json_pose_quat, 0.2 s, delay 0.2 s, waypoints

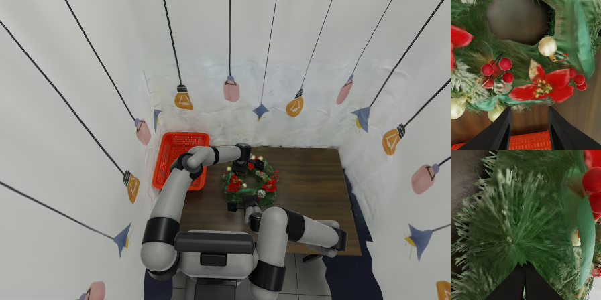R 328 -121 44, 67 11 -73, 74 4 68, 0. L 426 -67 135, -11 6 -99, -99 13 12, 33. Camera -106 -37 1244, 51 3 -86, 4 -100 -1
{"right": {"position": [0.328, -0.121, 0.044], "rotation": [0.226, 0.632, 0.684, 0.286], "gripper": 0.000}, "left": {"position": [0.426, -0.067, 0.135], "rotation": [0.019, 0.658, -0.750, -0.060], "gripper": 0.033}}

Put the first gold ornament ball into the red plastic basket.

{"right": {"position": [0.317, -0.121, 0.034], "rotation": [0.213, 0.635, 0.691, 0.272]}, "left": {"position": [0.405, -0.102, 0.125], "rotation": [0.031, 0.667, -0.737, -0.102], "gripper": 0.034}}
